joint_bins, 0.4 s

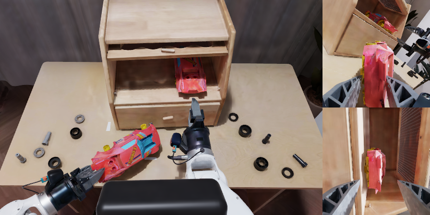R joints -104 -68 62 -117 -80 32 4, 461 -119 202, 100 4 -1, 1 -1 100, 58. L joints 130 -43 -89 -101 -61 -6 -47, 301 186 94, 63 -77 -10, -62 -58 53, 32. Camera -4 2 853, 58 -2 -81, -2 -100 1

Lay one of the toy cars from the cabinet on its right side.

128 128 128 128 128 128 128 171 113 126 135 140 167 93 128 0
